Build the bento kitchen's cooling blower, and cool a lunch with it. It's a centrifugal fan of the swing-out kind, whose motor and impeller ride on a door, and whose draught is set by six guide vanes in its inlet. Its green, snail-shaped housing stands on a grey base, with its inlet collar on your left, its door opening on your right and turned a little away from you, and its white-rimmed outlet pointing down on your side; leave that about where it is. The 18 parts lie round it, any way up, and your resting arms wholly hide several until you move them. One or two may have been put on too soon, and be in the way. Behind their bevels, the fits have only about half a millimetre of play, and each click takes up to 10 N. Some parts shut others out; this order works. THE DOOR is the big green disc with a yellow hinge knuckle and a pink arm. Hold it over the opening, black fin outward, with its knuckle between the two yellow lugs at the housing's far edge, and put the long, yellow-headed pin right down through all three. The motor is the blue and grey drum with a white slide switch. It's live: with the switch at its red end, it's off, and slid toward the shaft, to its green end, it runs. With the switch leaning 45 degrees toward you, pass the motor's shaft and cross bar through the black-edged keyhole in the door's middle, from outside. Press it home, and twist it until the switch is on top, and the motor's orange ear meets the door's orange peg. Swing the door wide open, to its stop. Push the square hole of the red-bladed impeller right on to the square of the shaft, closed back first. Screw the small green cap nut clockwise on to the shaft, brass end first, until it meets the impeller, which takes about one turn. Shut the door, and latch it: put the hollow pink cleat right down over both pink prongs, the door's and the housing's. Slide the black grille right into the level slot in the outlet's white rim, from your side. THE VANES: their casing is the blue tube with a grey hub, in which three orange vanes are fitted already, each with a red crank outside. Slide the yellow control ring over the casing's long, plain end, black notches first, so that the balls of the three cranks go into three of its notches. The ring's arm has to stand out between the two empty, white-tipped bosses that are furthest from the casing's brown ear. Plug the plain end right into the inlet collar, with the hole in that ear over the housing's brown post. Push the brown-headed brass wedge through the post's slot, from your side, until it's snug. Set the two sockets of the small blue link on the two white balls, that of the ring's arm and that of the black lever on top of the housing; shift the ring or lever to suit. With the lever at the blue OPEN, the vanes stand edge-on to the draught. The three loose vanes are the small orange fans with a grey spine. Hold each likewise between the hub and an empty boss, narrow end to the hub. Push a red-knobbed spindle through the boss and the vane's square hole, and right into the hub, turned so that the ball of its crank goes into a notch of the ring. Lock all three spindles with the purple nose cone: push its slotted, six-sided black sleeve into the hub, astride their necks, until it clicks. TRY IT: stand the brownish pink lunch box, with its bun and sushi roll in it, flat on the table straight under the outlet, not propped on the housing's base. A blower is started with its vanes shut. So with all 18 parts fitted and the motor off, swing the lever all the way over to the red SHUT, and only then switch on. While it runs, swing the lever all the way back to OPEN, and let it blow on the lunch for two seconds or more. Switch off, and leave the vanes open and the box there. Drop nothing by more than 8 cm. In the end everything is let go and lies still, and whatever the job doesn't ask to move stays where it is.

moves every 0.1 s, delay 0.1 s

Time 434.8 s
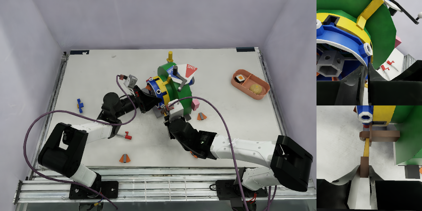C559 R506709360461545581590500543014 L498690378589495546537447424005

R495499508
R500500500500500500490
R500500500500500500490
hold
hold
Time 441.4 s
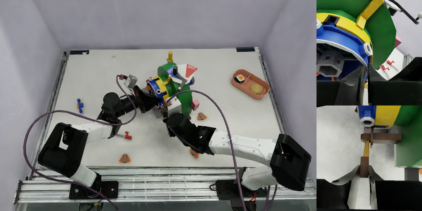C559 R506708361461551577589500545014 L498690378589495546537447423005

R496500504
R497500503
R497500503
R497500503
R497500502
R497500501
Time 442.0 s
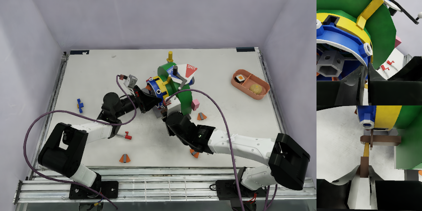C559 R505708362461551577589500545014 L498690378589495546537447423005

R498500501
hold
hold
hold
hold
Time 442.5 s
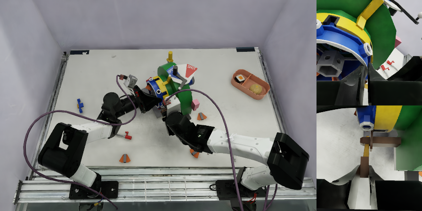C559 R505708362462551577589499545014 L498690378589495546537447423005

R499498501502501501490
R499498502504502502490
R498499502504501502490
R499499503504501502490
R500500503503501502490
R500500503502501502490
R499500503
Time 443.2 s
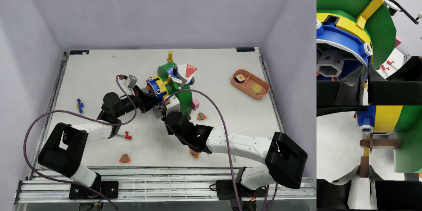C559 R505708364462549578590499544014 L498690378589495546537447423005

R498500503
R498500503
R498500504
R499500503
hold
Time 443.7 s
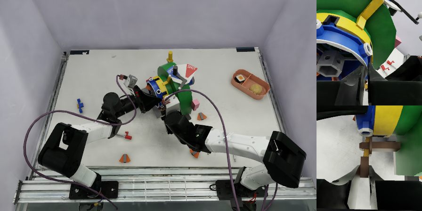C559 R504708365463548579590499543014 L498690378589495546537447423005

hold
hold
R499499502
R499499503502500502490
R499499503
R498499504
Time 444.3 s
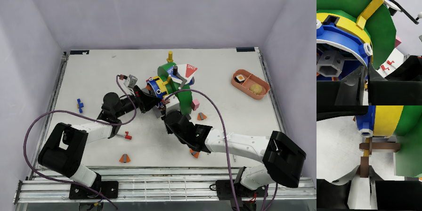C559 R504708365462548579590499544014 L498690378589495546537447423005

R498499504
R499499505
R499499504
R499499504
R499499504
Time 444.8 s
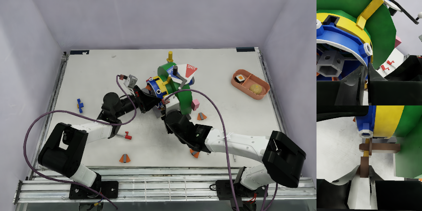C559 R504708365462548579590498544014 L498690378589495546537447423005

R499499504
R499499504
R499499504
R499499504
R499499504
R499492506503502503516 L501502499499501501514
R499485508505503505516 L501505497498501501513
R499486507504503504515 L501505497498502501512
R503491504502503502500 L500510495496502502500
R509502493498502497500 L491508491497501501500
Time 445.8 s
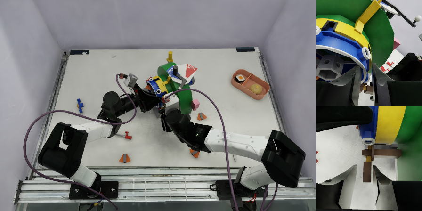C559 R502706366460544580590502544028 L498688379589494546536448422017

R514509485496501494500 L483506488498501501500
R519505476495501493500 L473509483
R525500468496502493500 L466511477498502503500
R530490469496503494500 L459522479497499507500
R534484474496504494500 L457535484495496512500
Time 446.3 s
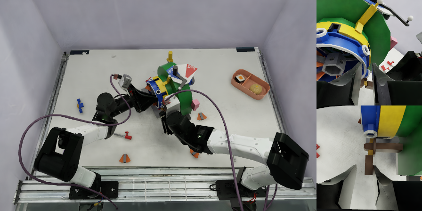C559 R504705362459546579589501546028 L492684377589490546536452420018

R534486482495505493500 L462549489491495514500
R535481492494507494500 L464563492487494517500
R533471500495508496500 L466570493484494519500
R534462506495509498500 L465572492484493521500
R529471504496507498500 L473564489483494517500
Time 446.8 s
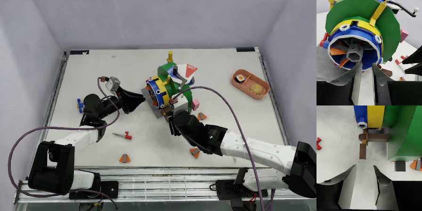C559 R511696359461549578590502544029 L479686378585497553548465420018

R529473503495506498500 L474563486483496516500
R530476503493505497500 L474565485483496517500
R533469507493506498500 L469568487482495518500
R528473505495506499500 L475561485483497515500
R528475504494505498500 L475557483483498515500
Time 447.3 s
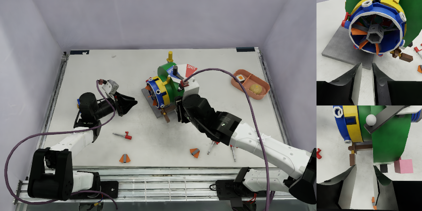C559 R518682365465550579593506537029 L470696380580512559559474424018

R529478504493504497500 L475553482483499516500
R533472509492506498500 L472551482484499518500
R527479506493504498500 L478543482485499514500
R525486507491503496500 L478543479484500514506
R526490509489503495500 L478544477483501515506
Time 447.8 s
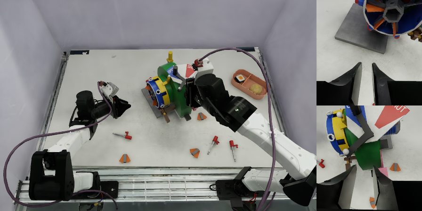C559 R525669372468550580595512530029 L463704380576527560565483426018

R529485516489504496500 L474543478482501517500
R525488510491503496500 L479540477483501513500
R525491509491503497500 L480541475481502513500
R526493510489503497500 L480543473479502513500
R530490518489505498500 L478541473479503515500
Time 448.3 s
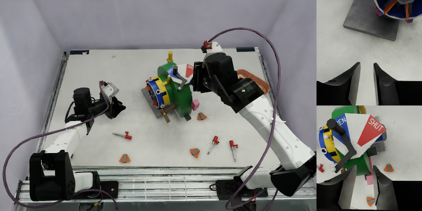C559 R532662381472556578596515523029 L457707381570540558566493425023

R526494513490504498500 L481538473480502512500
R527491505492504498500 L479537471478503514500
R529487500494504499500 L477537470477504515500
R529483500496505499500 L478534471477504515500
R522489496496504498500 L474533471476506517500
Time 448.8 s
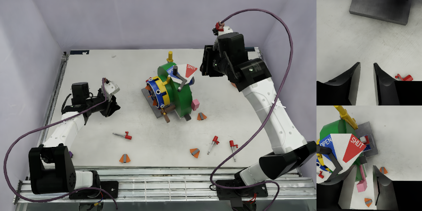C559 R542656392477558578597519515029 L450709383564555554564502423023

R512500489495501497500 L472533469473507519500
R506507486494500497500 L468530472472508521506
R506507487494500497500 L466530470470508522506
R506506488495500497500 L465529468469508523505
R507505488495501497500 L463529468469508523500
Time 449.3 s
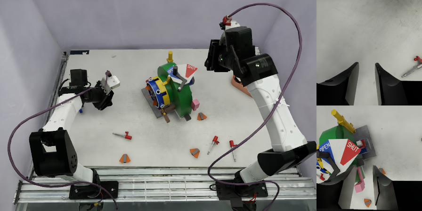C559 R544653393477559578597520513029 L440710388551574544557510418028

R506504490496501497500 L462528469469508523500
R505501492498501498500 L461527469468508523500
R504499495 L459527471468507523500
R503498498 L458525472468507524500
R502496499 L457526472469506524500
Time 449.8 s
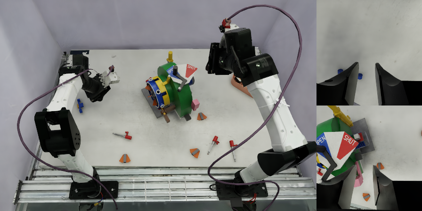C559 R545655390479563575598518513029 L428712396529591529546514413029

R502496499 L457525473469506525500
R501496499 L456525474470506525500
R501496499 L456524477470505525500
R500496500 L467521469473503518500
R499498500 L471521469474502516500
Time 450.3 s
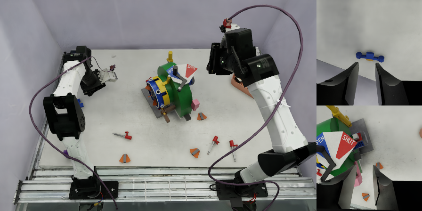C559 R546655390480562576598517512029 L414716405501599517538516409029

L474520468476502514500
L475519473477502514500
R499500502 L478521472478501512500
L483523467478500508500
L487523463479500505500
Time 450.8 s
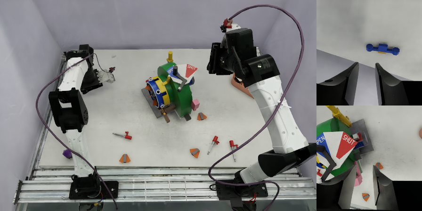C559 R546654389480562576598517512029 L406720409485598512533516407029

L490522463480499503500
L492522464481499502500
L493524465481499502500
L493525465481499502500
L493525465481499502500
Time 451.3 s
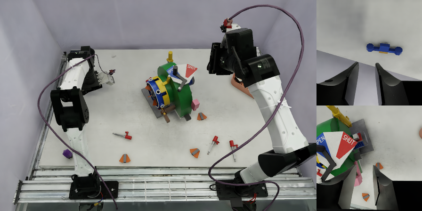C559 R546654389480562576598517512029 L404723409481598509532515406029

L493523464481499501500
L494520463481499500500
L495518462481499500500
L495516462482499500500
L495516463482499500500
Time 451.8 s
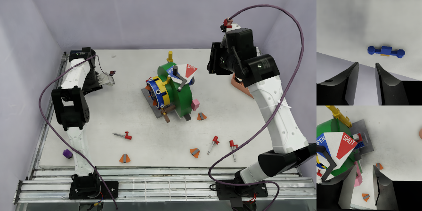C559 R546654390480562576598518512029 L403725410479598508532514406029

L496516463482498500500
L496515464483498500500
L497513465484499500500
L499508470487499499500
L501502479491499499500
L502498488494500499500
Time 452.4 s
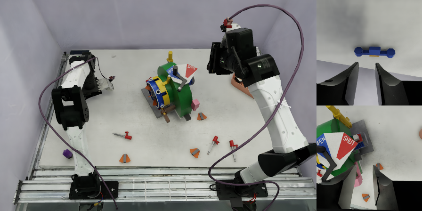C559 R546654390480562576598518512029 L402729403479598497533504406029

L502498493497500500500
L501498497
hold
L501499502
L501499502
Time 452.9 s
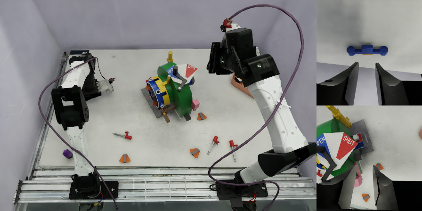C559 R546654390479562576598518512029 L402729400479598492533500405029

L501499502
L501499502
L501499502
L500499502
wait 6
L499505503
L498511504502500500500
L497516502
L497520500
L497516500
L497513501
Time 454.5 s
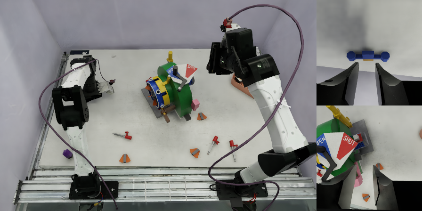C559 R546654390479562576598518512029 L402733401479598494533501405029

L496512500
L496513499500499500500
L495513498
L495512497499499500500
L495513495
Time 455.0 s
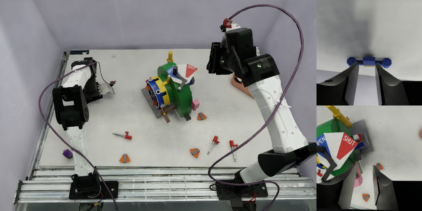C559 R546654390479562576598518512029 L401736401479598495533502406029

L496511495
L497509496
L497506498
L497505498
L497505498
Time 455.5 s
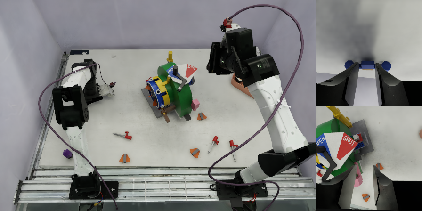C559 R546654390479562576598518512029 L401738400479598495533502406029

L497505497
L498505498
L499504498
L500503499
hold
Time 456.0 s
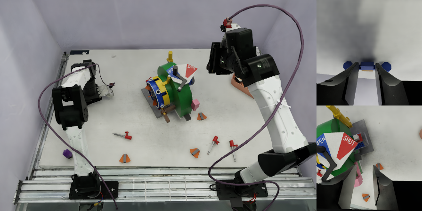C559 R546654390479562576598518512029 L400739400479598494534501406029

hold
hold
hold
L501500500499501500471
L501500500499500500471
L500500500499500500480
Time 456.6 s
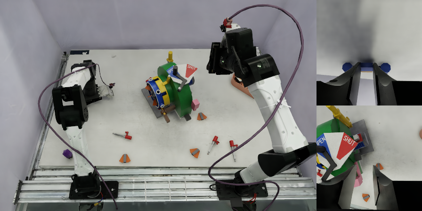C559 R546654390479562576598518512029 L400739400479598493534501406021

L501500500499500500480
L500500500499500499480
L501499500
L501499499
L501494498
L501488497499500499490
L501483499
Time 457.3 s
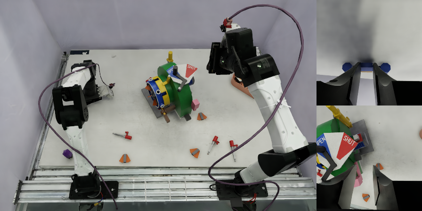C559 R546654390479562576598518512029 L400739399479597492534500406021

L500478501501500500490
L500481504
L501486502
L501488502
L501488503
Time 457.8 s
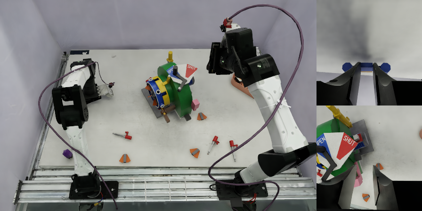C559 R546654390479562576598518512029 L400736399479597490534498406021

L501488504503500500490
L501488504503500500490
L501489505503500500490
L501490504
L501492502
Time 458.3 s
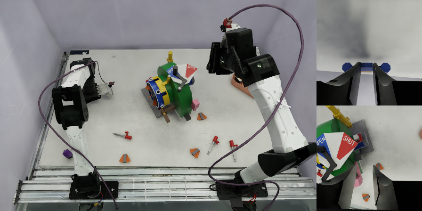C559 R546654390479562576598518512029 L400735399479597491534498406021

L501494501
L500494501
L500495501
L500496500
hold
